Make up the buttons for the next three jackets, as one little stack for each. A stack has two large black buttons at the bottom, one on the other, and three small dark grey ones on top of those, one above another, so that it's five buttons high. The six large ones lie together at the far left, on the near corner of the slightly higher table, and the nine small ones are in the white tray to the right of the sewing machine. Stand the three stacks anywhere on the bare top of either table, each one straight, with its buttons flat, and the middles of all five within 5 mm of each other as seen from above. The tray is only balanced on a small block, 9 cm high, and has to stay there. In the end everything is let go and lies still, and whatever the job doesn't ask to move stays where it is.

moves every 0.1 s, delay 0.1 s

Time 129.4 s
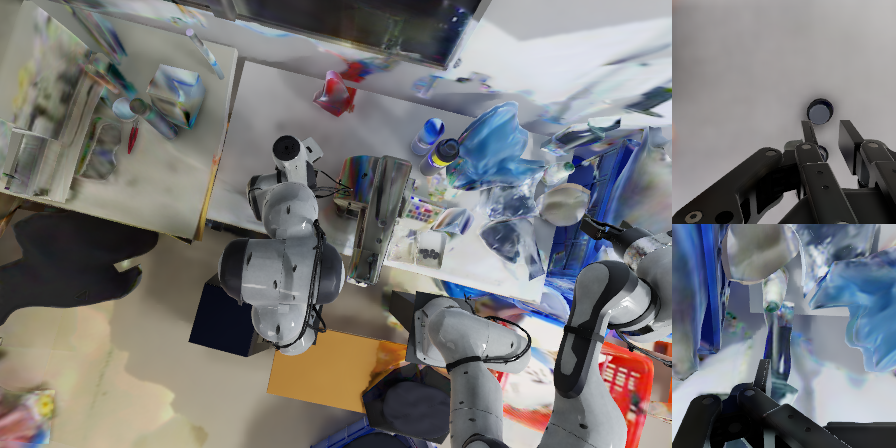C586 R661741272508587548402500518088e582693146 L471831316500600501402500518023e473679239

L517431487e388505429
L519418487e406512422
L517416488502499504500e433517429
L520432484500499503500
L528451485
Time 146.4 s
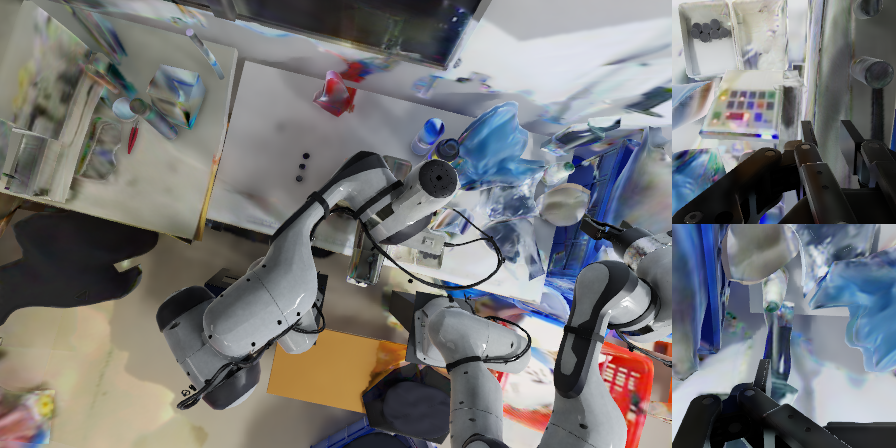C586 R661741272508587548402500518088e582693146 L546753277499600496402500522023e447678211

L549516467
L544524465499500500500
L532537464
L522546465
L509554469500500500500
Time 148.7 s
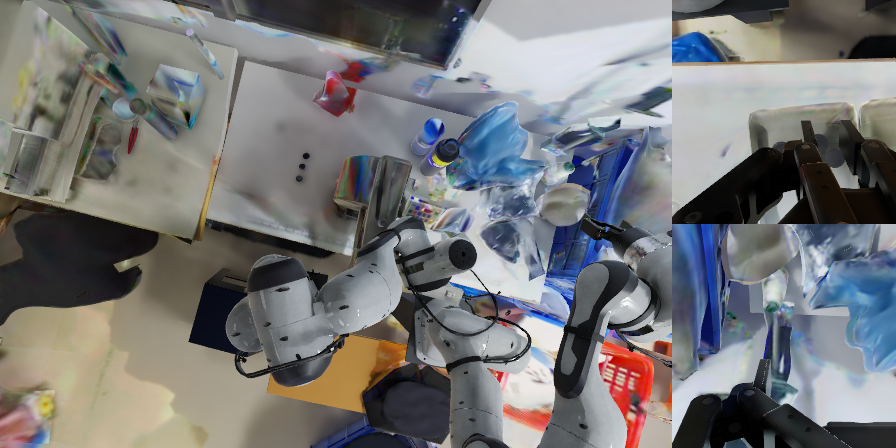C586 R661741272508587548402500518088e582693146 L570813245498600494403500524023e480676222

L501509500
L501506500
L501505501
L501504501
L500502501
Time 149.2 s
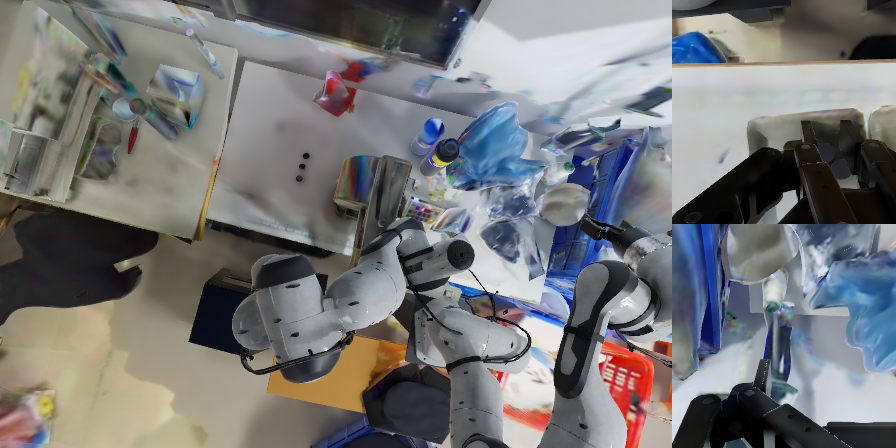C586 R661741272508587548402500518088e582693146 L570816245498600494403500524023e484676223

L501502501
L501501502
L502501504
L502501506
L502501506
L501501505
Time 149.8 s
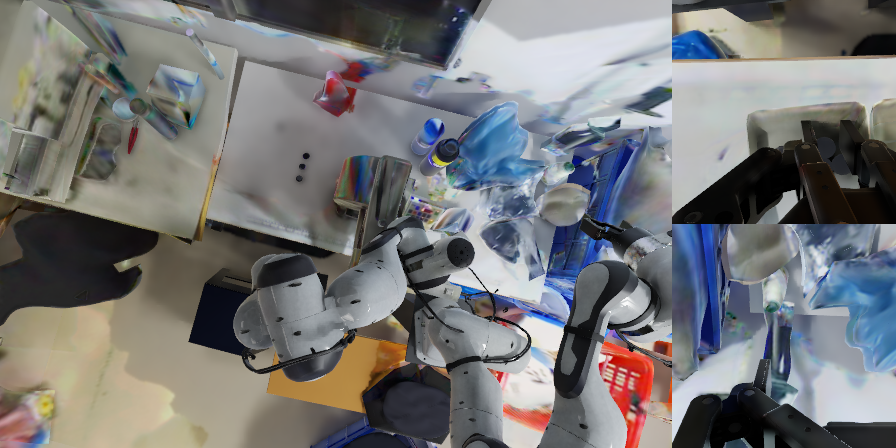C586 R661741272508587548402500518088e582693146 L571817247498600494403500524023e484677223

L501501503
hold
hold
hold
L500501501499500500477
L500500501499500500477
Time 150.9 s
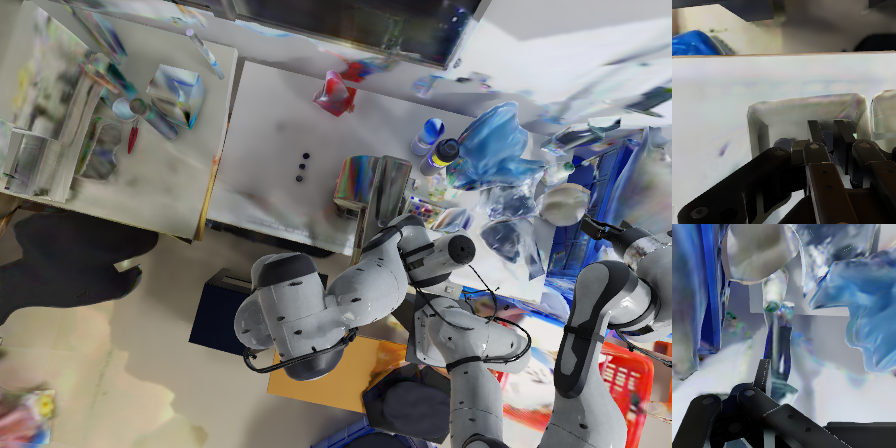C586 R661741272508587548402500518088e582693146 L571815248499600494403500525014e484676223

L499469501502499500490
L499458503503499500490
L499453503504500500490
L498457502503500500490
L498465502503500500490
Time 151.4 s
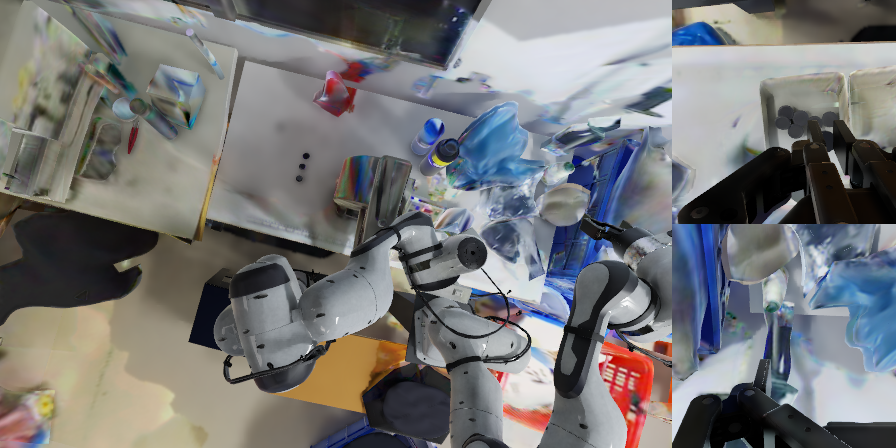C586 R661741272508587548402500518088e582693146 L572796249499600498403500524014e472675219

L499479502
L500484502
L499492501
L498497500
L498500500
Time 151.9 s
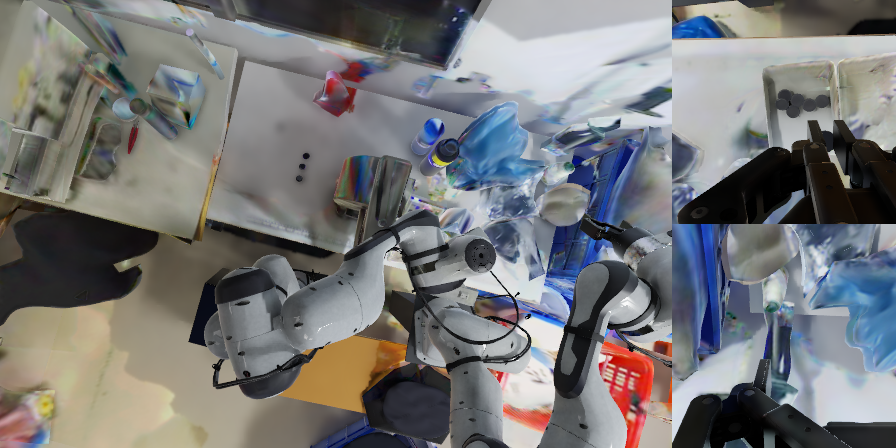C586 R661741272508587548402500518088e582693146 L572787250499600500403500524014e467675217

hold
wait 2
L499492504
L498486507
L496473513
L495466517
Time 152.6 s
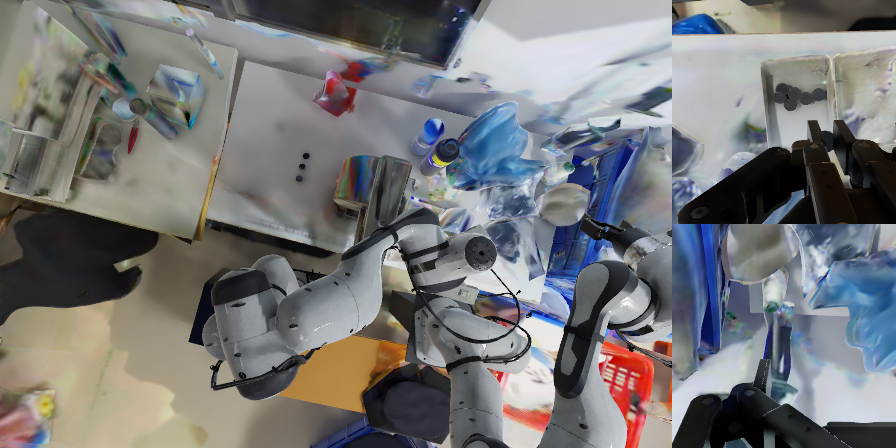C586 R661741272508587548402500518088e582693146 L571783252500600500403500524014e465675216

L491455525
L487450530500499500490
L477452533
L469458533
L458471533
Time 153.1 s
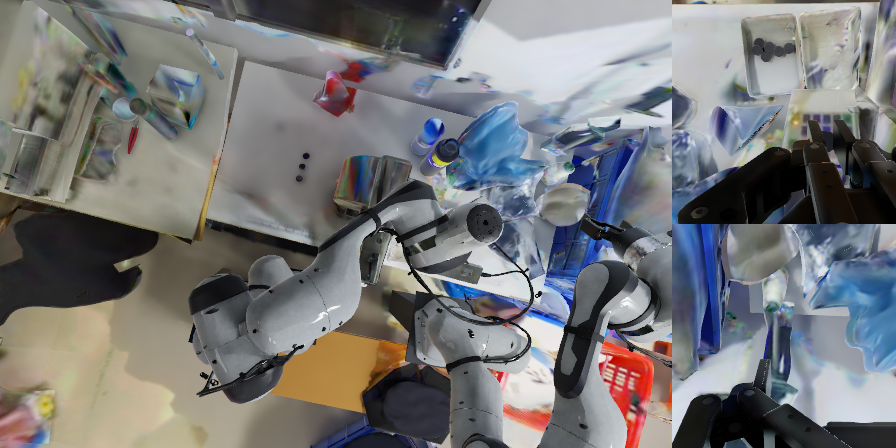C586 R661741272508587548402500518088e582693146 L564760266500600500403500523014e456676214

L453478533499499500490
L446489530
L445495527
L443501525
L443501526500499500490e481509481
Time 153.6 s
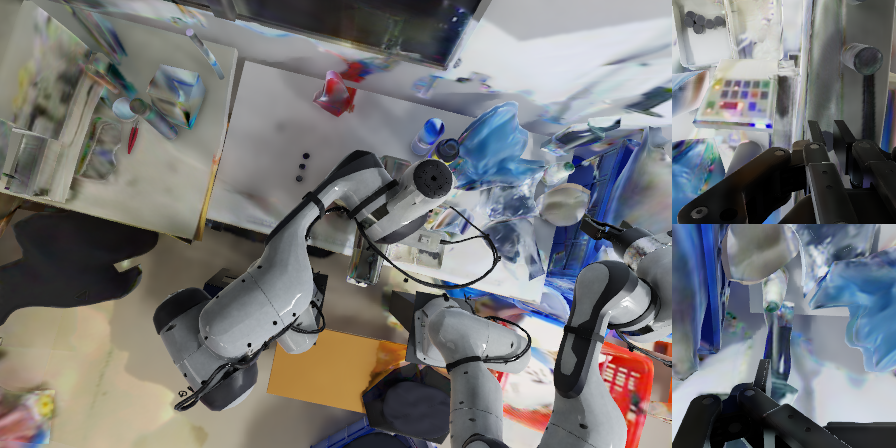C586 R661741272508587548402500518088e582693146 L538752282500600500402500522014e444679209

L443504526e485509481
L444507526
L447518525
L449525525500499500490
L454535523
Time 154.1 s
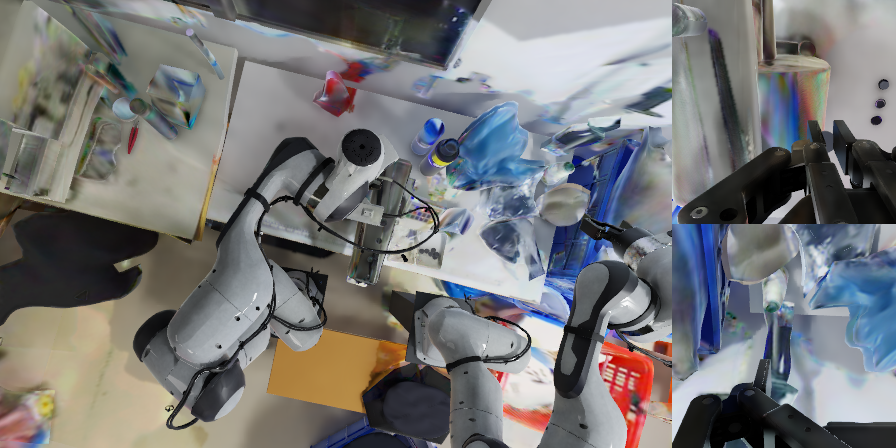C586 R661741272508587548402500518088e582693146 L509757296500600500402500520014e436683201

L458541521
L465549517
L469553516
L473556516500499500490
L474556516
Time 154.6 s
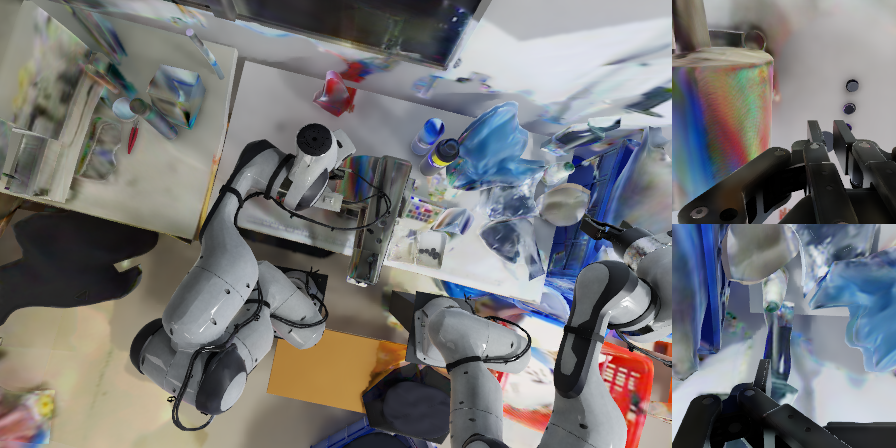C586 R661741272508587548402500518088e582693146 L489780305500600500402500519014e437683203

L474557515
L474557515e527487533
L474557515501499500490e532488541
L475557515
L482550511
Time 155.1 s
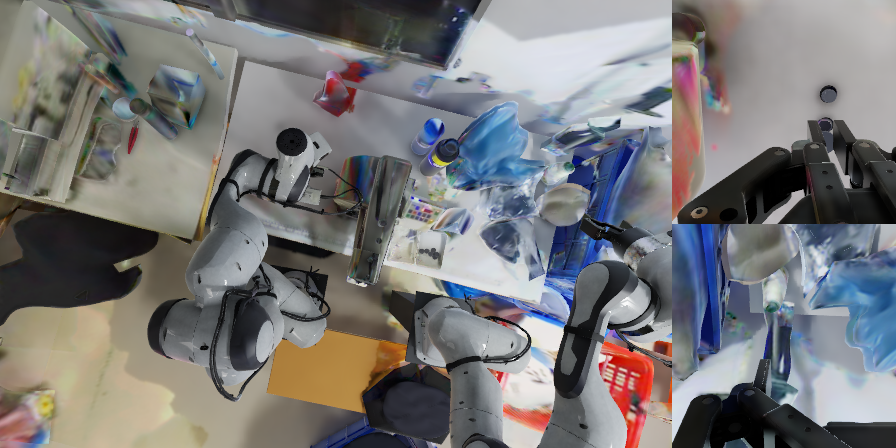C586 R661741272508587548402500518088e582693146 L475809312499600500402499518014e448677218

L486542510
L494529506
L497522504
L501509502
L500503501
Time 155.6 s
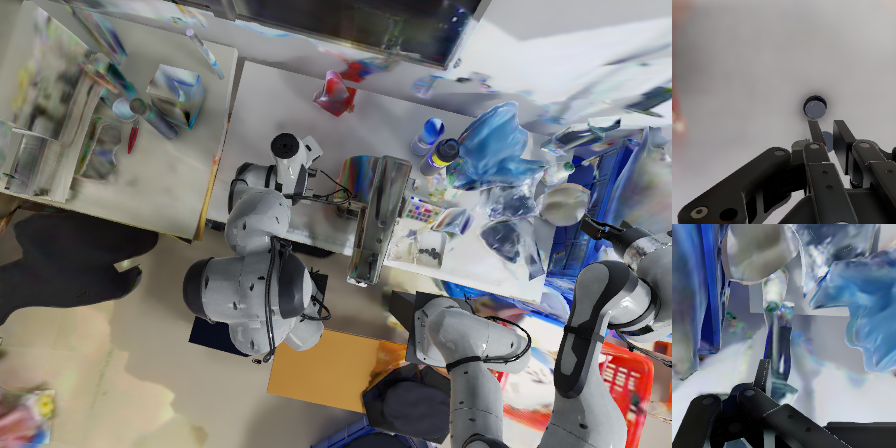C586 R661741272508587548402500518088e582693146 L470826315499600500402499518014e463676235

hold
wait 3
L500503498
L500507497
L499515496
L499521497
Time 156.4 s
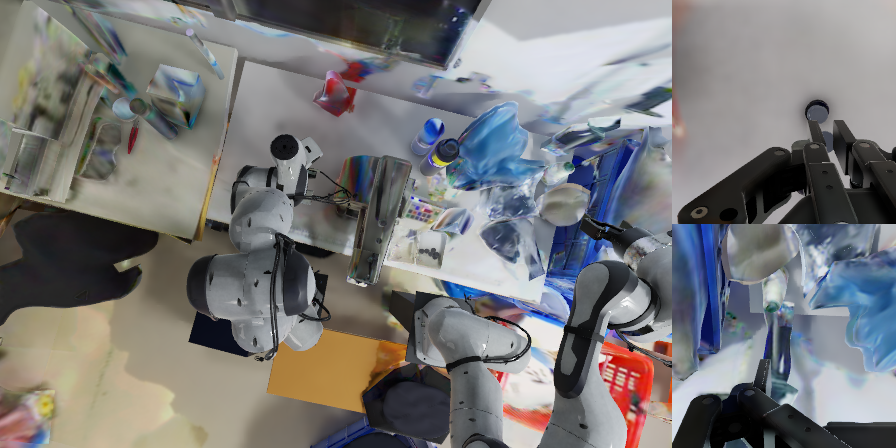C586 R661741272508587548402500518088e582693146 L470828314500600500402500518014e465677237

L500519498
L501514500
L500509501
L498509501
L499507501
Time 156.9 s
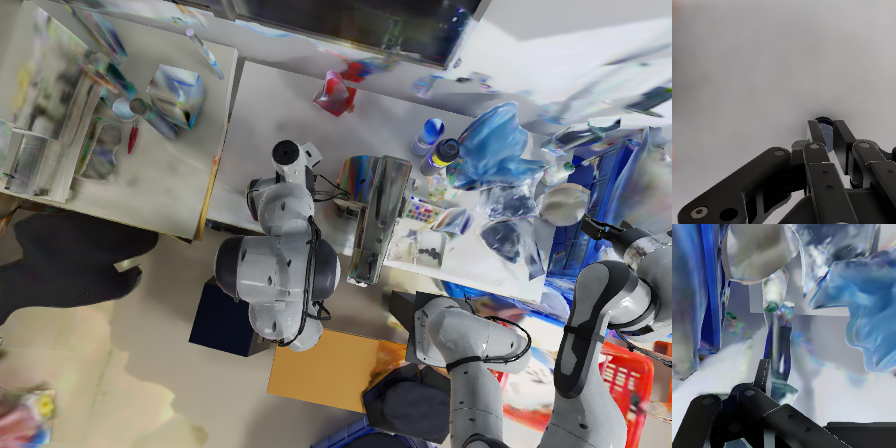C586 R661741272508587548402500518088e582693146 L469835313500600500402500518014e475679244

L500505501
L499503501
L499503501
L499502501
hold
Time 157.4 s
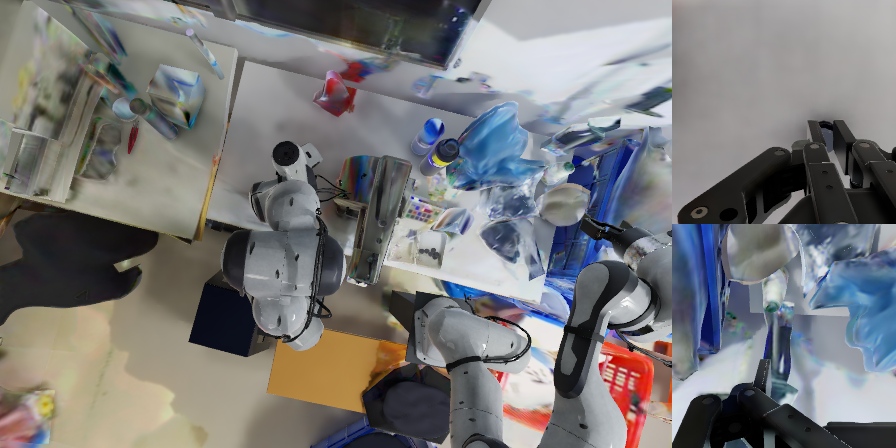C586 R661741272508587548402500518088e582693146 L469837313500600500402500518014e478680246

hold
hold
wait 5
L500500500499500500514
L500500500499500500509
L500500500500500500509
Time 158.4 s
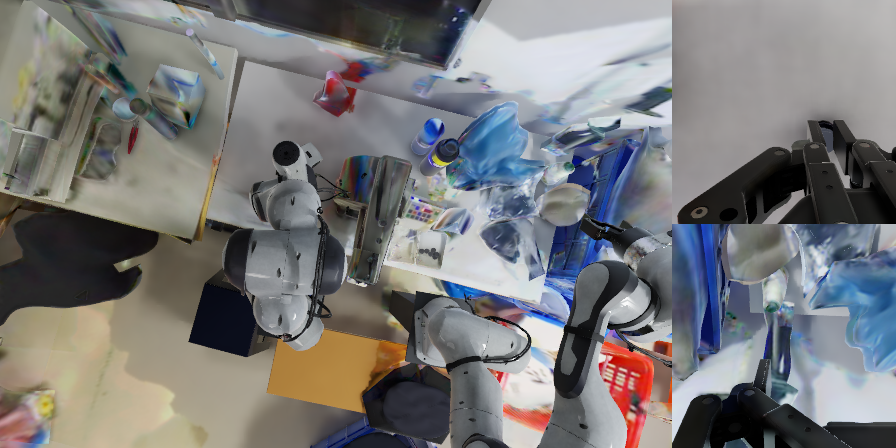C586 R661741272508587548402500518088e582693146 L469837314500600500402500518018e478680246

hold
L500496499
L501492500
L502486499
L501483498
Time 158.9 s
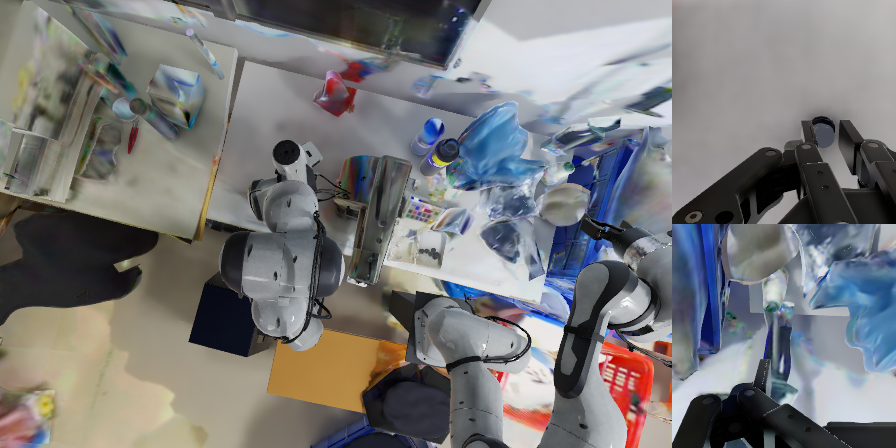C586 R661741272508587548402500518088e582693146 L469835314499600500402499518023e474679244

L505472496499503499500
L507462496499506500500
L513448493500509500500
L516442490500511501500
L523441487500512501500
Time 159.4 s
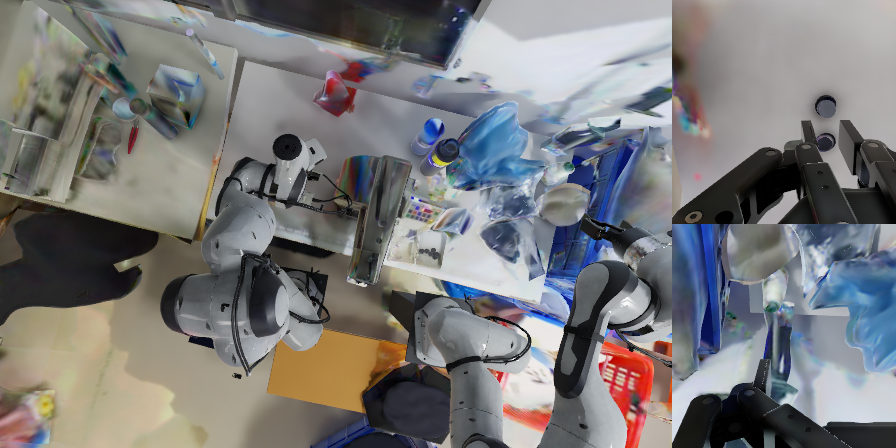C586 R661741272508587548402500518088e582693146 L474817312500600500404500529023e451677226

L525443488499512501500
L525444488499512501500
L525443487499512501500
L527443486499512500500
L527444486499512500500
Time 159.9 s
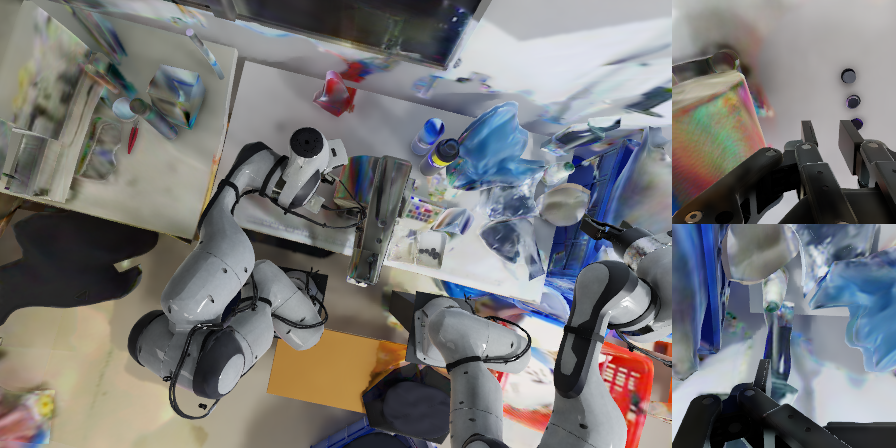C586 R661741272508587548402500518088e582693146 L486787306499600500413499550023e434683206

L530446486499512500500e494505493
L532447485499512501500e498501498
L539455481499512501500
L544460479499512500500
L550471476499512500500
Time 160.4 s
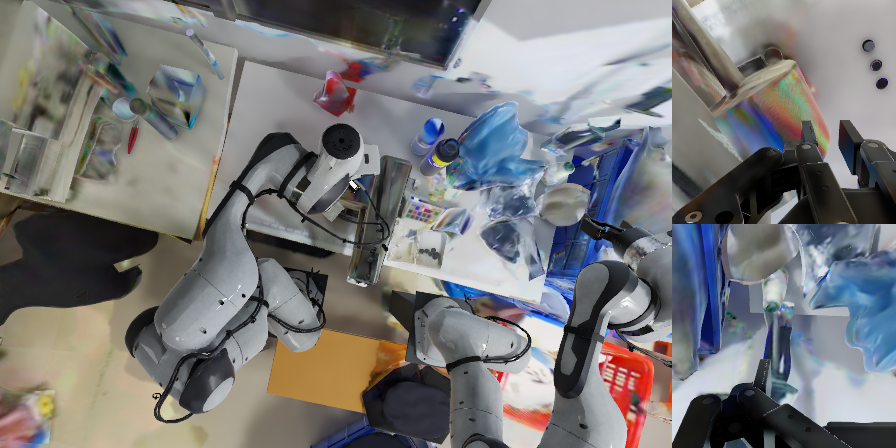C586 R661741272508587548402500518088e582693146 L504760299498600500427499568023e432684205

L552477475499512501500
L556488474499513501500
L557494474499512501500
L556499475499512500500
L557500475500512500500
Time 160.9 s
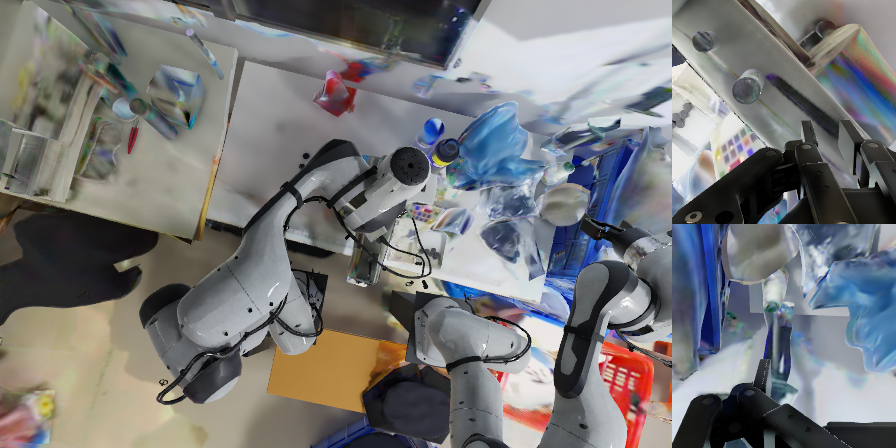C586 R661741272508587548402500518088e582693146 L532752285497600500445499583023e439680212

L557503473499512500500e534489511
L556506472499512501500e537490510
L551516471499512500500
L547523469500512500500
L533538469499512500500
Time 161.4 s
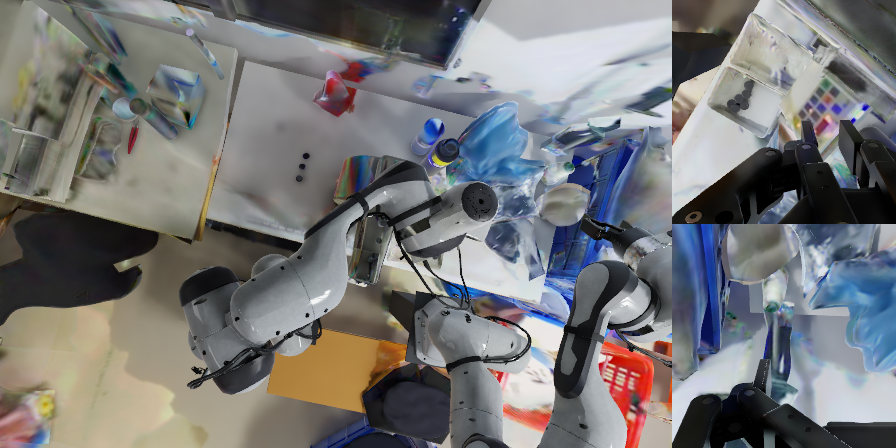C586 R661741272508587548402500518088e582693146 L560757270497600500465499594023e455676218

L522547470499512500500
L510556474499512500500
L505558476500512499500
L503559482500512500500
L503562486499512500500
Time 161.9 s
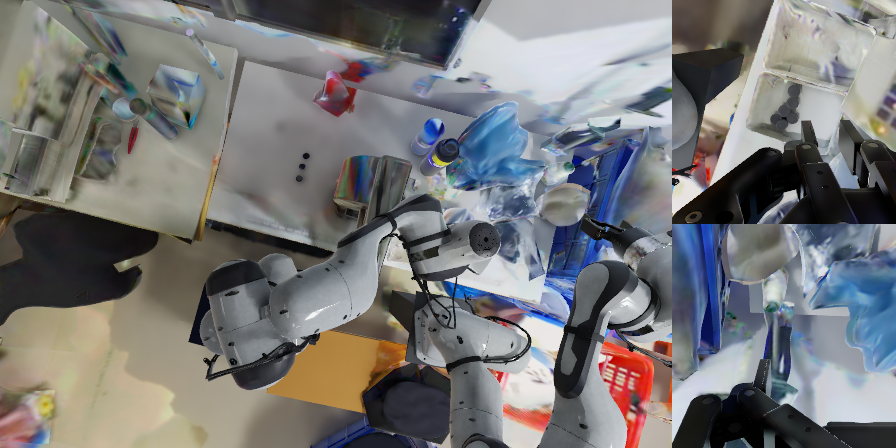C586 R661741272508587548402500518088e582693146 L568783256495600500488499599023e465675221

L503553493499509500500
L502543497499506499500
L501528499500503499500
L501521499
L501509499
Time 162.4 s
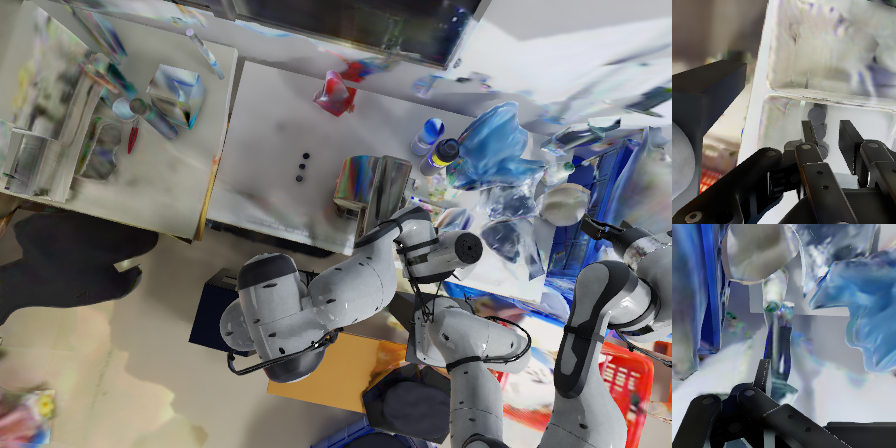C586 R661741272508587548402500518088e582693146 L569806253495600500500500600023e477675223

L501502500
hold
hold
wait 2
L500506499
L500512499
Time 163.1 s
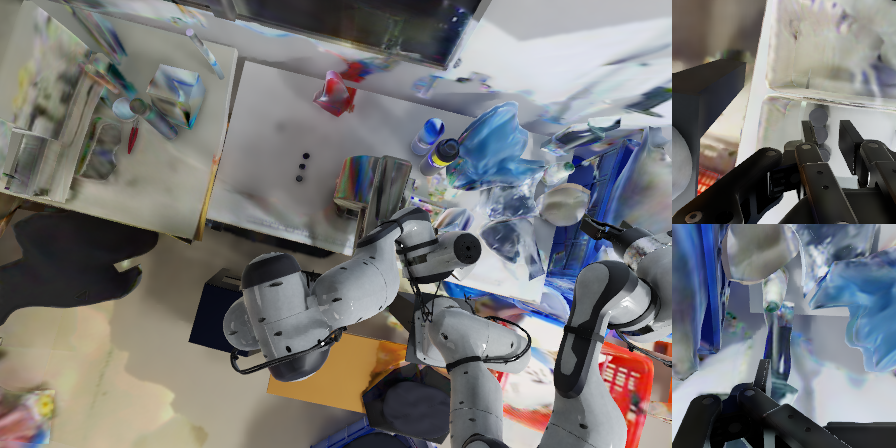C586 R661741272508587548402500518088e582693146 L569808253496600500500500600023e479676224

L500518500
L501518501
L501513501
L501509500
L501507500
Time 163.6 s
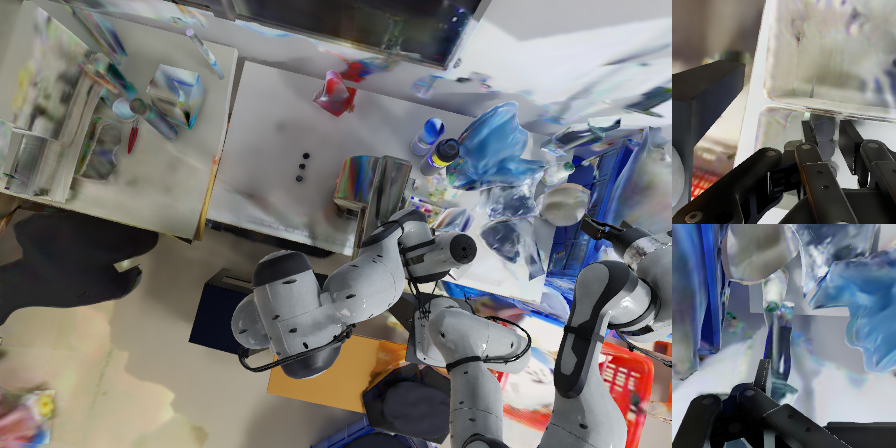C586 R661741272508587548402500518088e582693146 L569815253495600500500500600023e483676225

L501506500
L501504500
L501502500
hold
hold
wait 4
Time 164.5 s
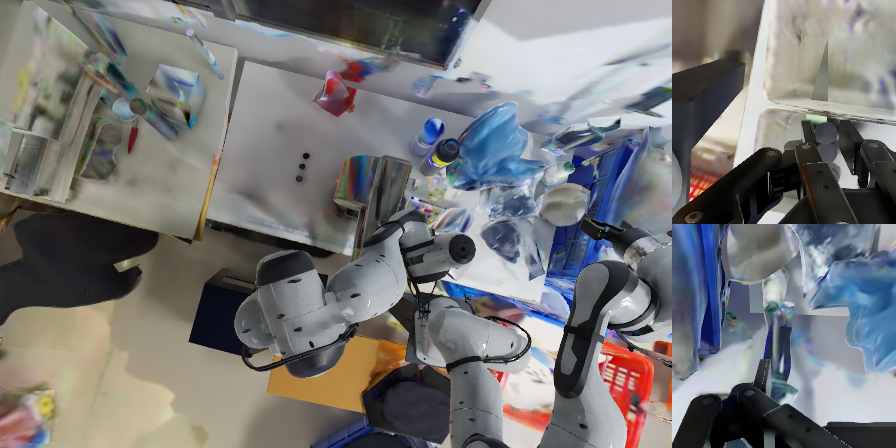C586 R661741272508587548402500518088e582693146 L569817253496600500500500600023e485677225

L500500500500500500478
L500500500500500500478
L500499500500500500481
L500498499500500500487
L500492499500500500487
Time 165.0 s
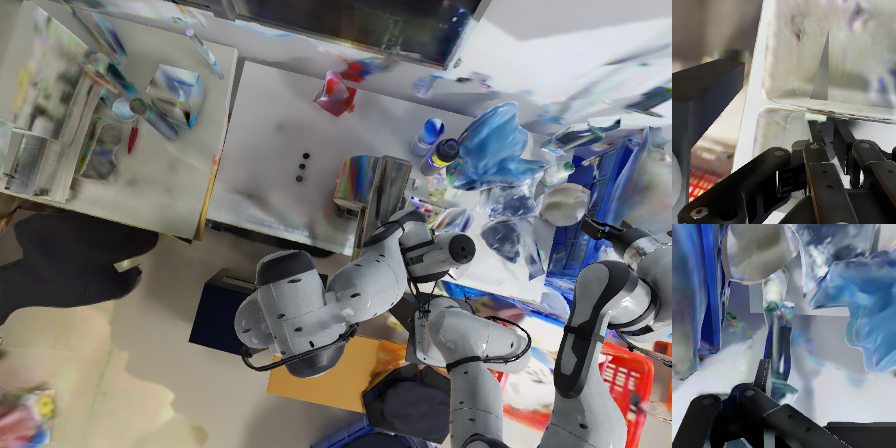C586 R661741272508587548402500518088e582693146 L569817253496600500500500600014e484677225

L500486500500500500487
L501474501
L503467501500500499490
L507457501
L509452501500500498490
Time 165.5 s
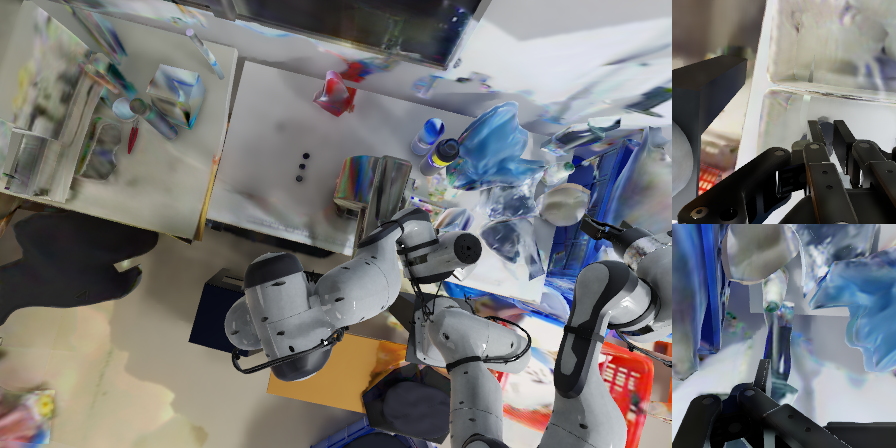C586 R661741272508587548402500518088e582693146 L571806253497600499500501600014e478676224

L510456501
L508464500501500499490
L506477500
L505482500
L500491501
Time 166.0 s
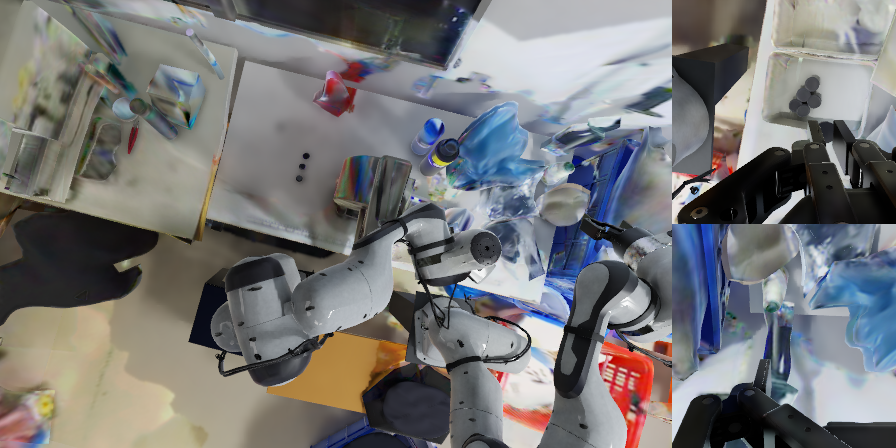C586 R661741272508587548402500518088e582693146 L576789253500600500501500600014e471675222

L499496501
L498499501
L499498501
L499498501
L499498501
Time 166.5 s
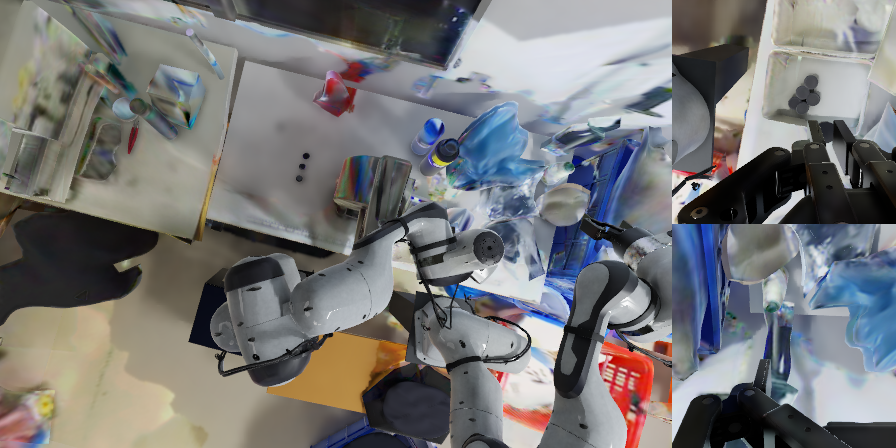C586 R661741272508587548402500518088e582693146 L576788253499600500500500600014e470675222

hold
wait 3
L499493504
L498486507
L495472512499497499490
L494465516499494500490
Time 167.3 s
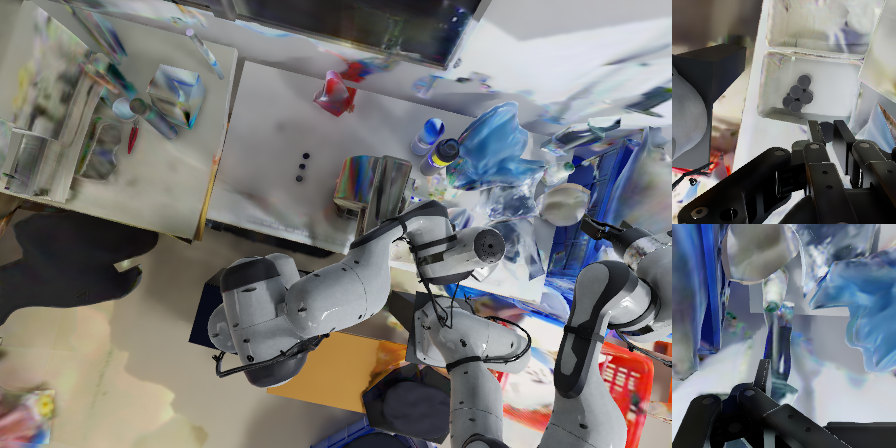C586 R661741272508587548402500518088e582693146 L575783255500600500499500600014e468675222

L488454523499490500490
L484449527500487500490
L472451531500486500490
L463458531500486501490
L455472531500486501490
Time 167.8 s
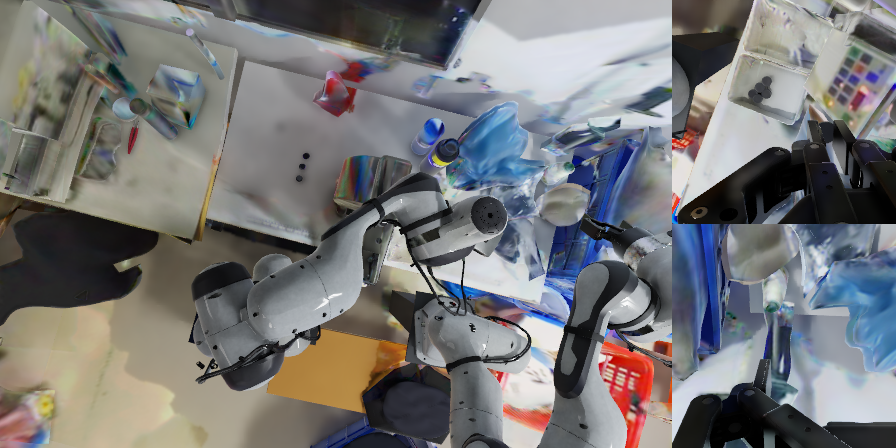C586 R661741272508587548402500518088e582693146 L565760269500600500478500597014e457675219

L451480530500486500490
L445491527500486500490
L442497526500486500490
L442501525500486500490
L442502525500487499490
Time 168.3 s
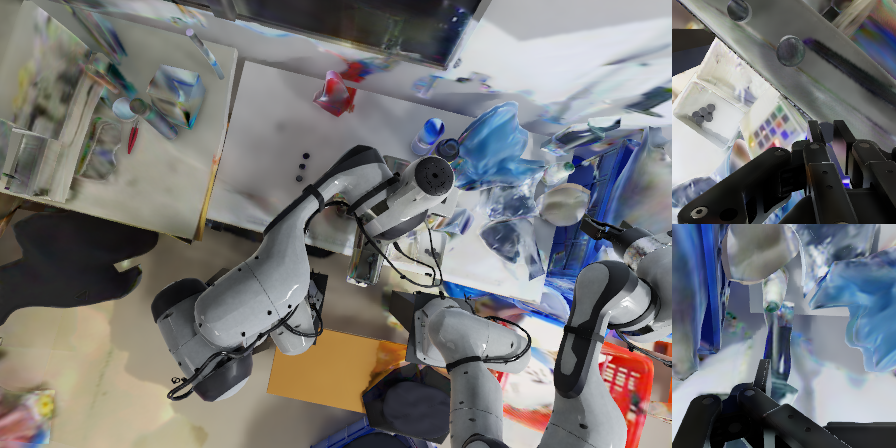C586 R661741272508587548402500518088e582693146 L538752284499600500452499588014e442679213

L443505526500487499490e484509477
L444509526500486500490e490507478
L447519527500486500490
L451526527500487500490
L457537526500486499490
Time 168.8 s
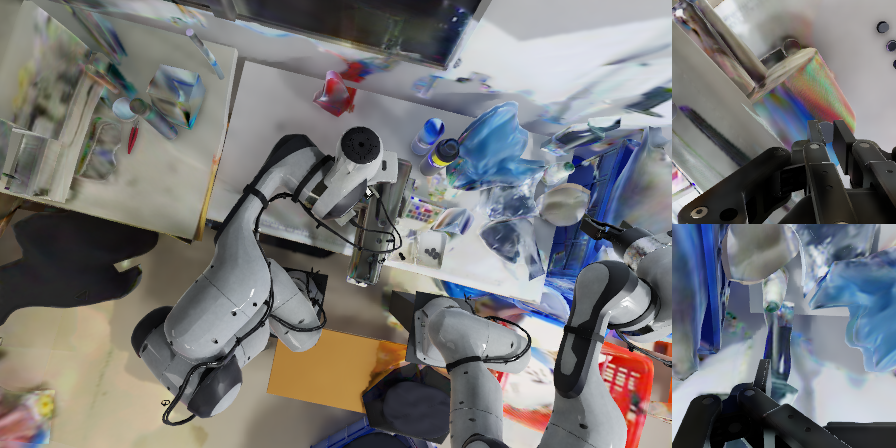C586 R661741272508587548402500518088e582693146 L508757297499600500431499572014e435683203

L462543526500486499490
L470551526500486500490
L474555525500486500490
L478557524500487500490
L477557523500486500490
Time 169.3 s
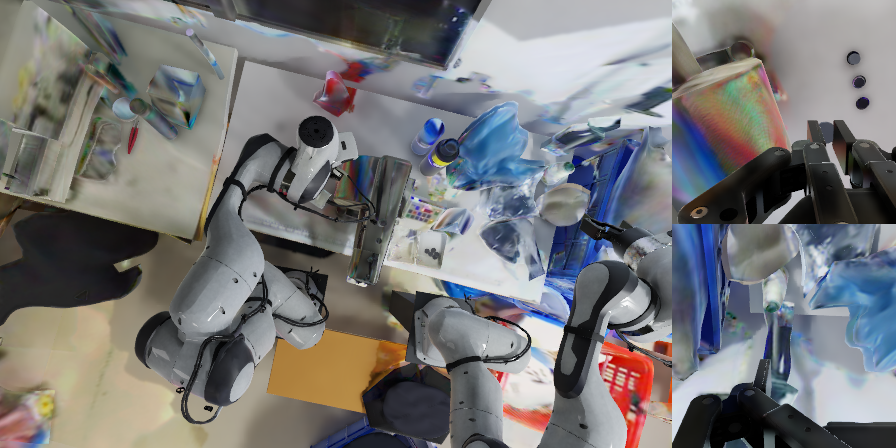C586 R661741272508587548402500518088e582693146 L490781310500600499414500551014e440680207

L476557524501486500490
L477556524501486500490
L478557523500486499490
L479557523500486500490
L484550520500489500490
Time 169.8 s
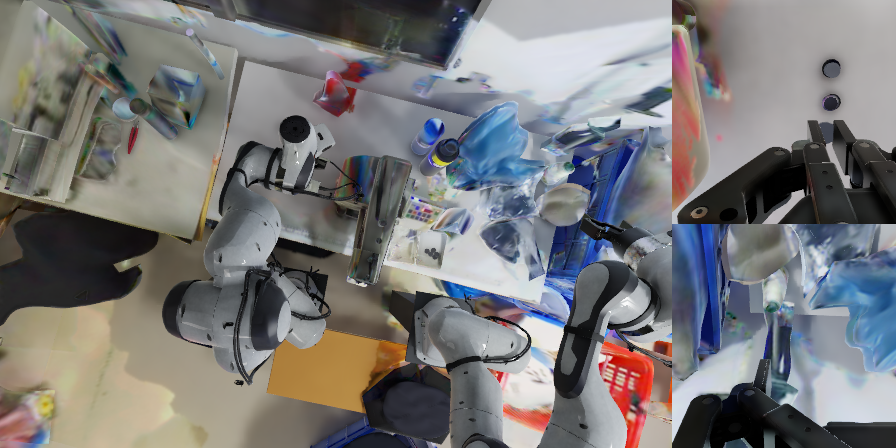C586 R661741272508587548402500518088e582693146 L477810320500600499403500526014e456676226

L489543516501493500490
L495529509501497499490
L496521505
L500509503
L499502503
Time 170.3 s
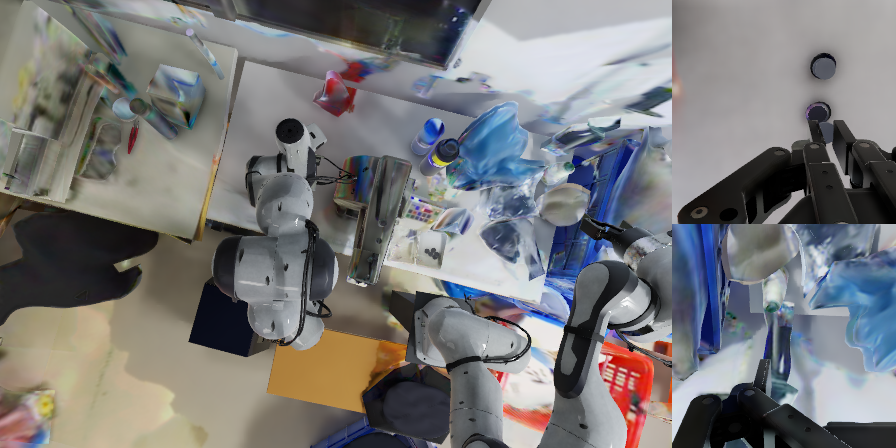C586 R661741272508587548402500518088e582693146 L473828325500600500402500518014e474679244

L499499502
hold
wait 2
L499503501
L499507501
L499516501
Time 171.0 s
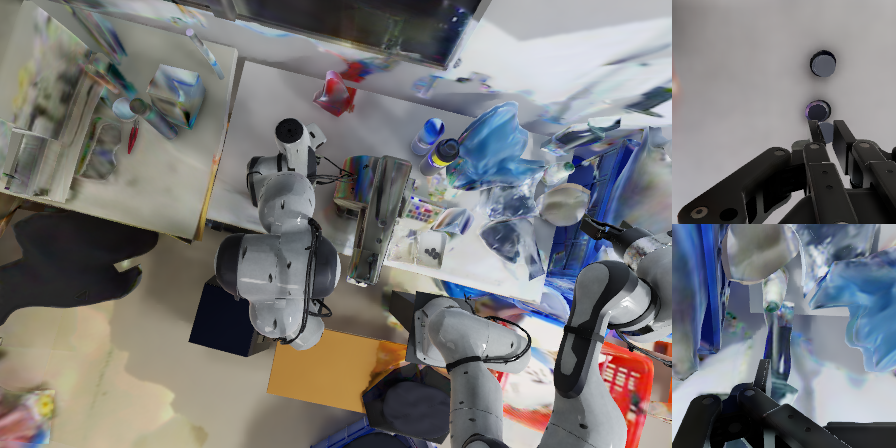C586 R661741272508587548402500518088e582693146 L472828325500600500402500518014e476680245

L499522501
L499519501
L500512502
L500507502
L499509501
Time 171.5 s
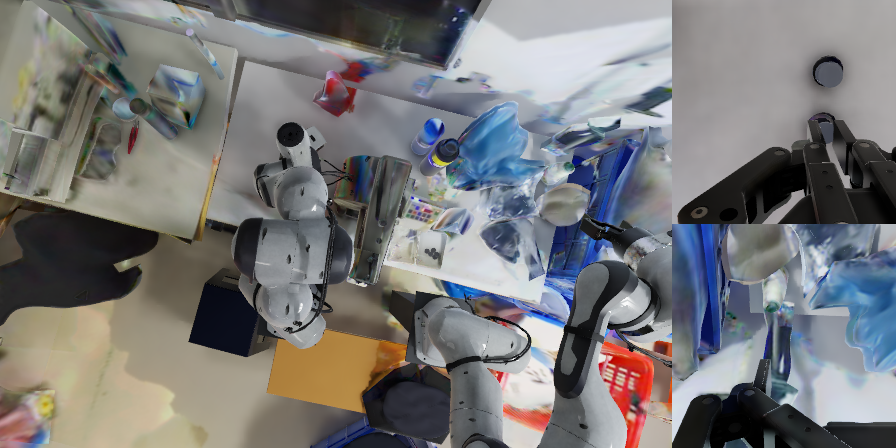C586 R661741272508587548402500518088e582693146 L472836325500600500402500518014e482683251

L499509501
L501506502
L500503502
L499503501
L499502501
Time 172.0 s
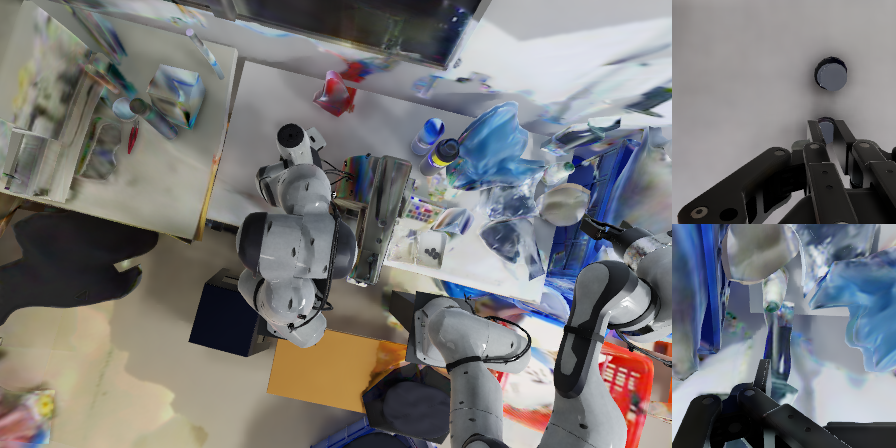C586 R661741272508587548402500518088e582693146 L472838325500600500402500518014e483684254

L500502501
hold
hold
hold
hold
L500501500500500500514
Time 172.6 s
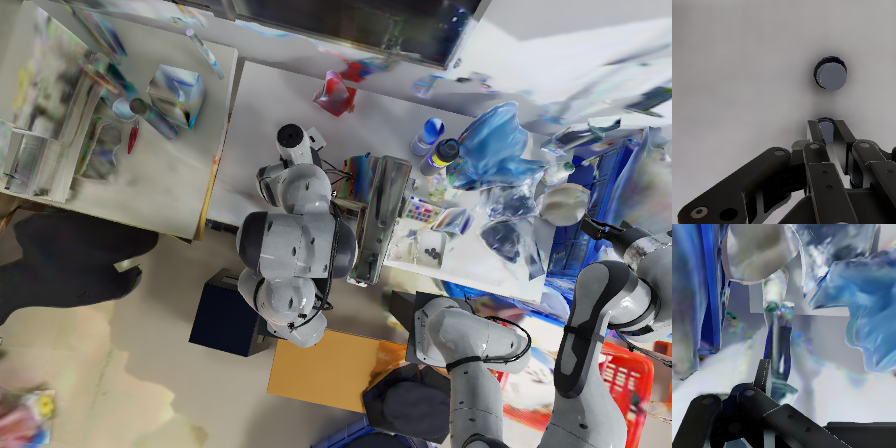C586 R661741272508587548402500518088e582693146 L472839325500600500402500518014e483684254

L500501500500500500509
L500500500500500500509
hold
L500495500
L500492500
